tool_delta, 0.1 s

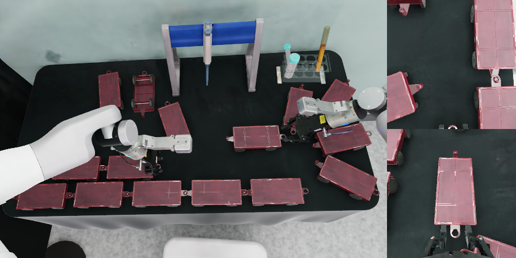R 239 821 334, -71 71 -1, -1 0 100, 31. L -168 821 241, 23 97 0, 0 0 -100, 31. Camera 886, -6 92 40, 100 7 0

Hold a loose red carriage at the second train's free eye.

R500500501500500500501 L500500500500500500501
